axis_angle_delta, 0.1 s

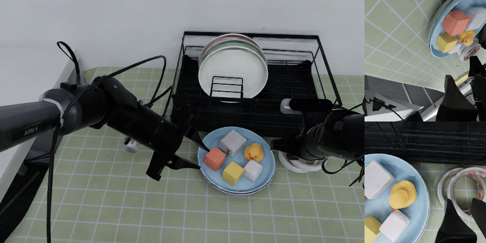R 404 -207 76, 51 -2 -86, -6 -100 -1, 30. L 344 19 148, 5 -67 -74, 69 -51 51, 30. Camera 21 35 615, 66 2 -75, -1 -100 -4

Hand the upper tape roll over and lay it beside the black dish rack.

right position: 0.1 -0.1 0.1; rotation: -0.60 0.24 -0.77 0.4; gripper: 3.1
left position: 0.7 0.4 3.3; rotation: -0.60 0.56 0.56 25.5; gripper: 3.0
